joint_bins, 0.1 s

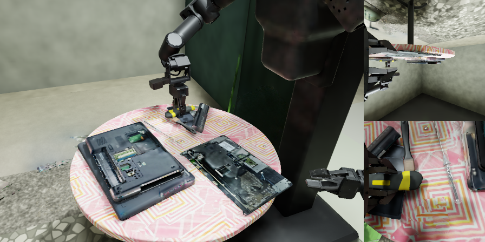R joints -17 -59 45 -103 -106 57 -45, 269 -268 36, 1 11 -99, 16 -98 -10, 36. L joints 16 50 -88 -70 146 -27 -94, 22 273 35, 86 -52 0, 1 0 100, 31. Camera 618 703 636, -29 -79 -54, -94 35 0

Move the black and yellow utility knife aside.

127 125 126 124 121 129 123 62 128 128 128 128 128 128 128 72
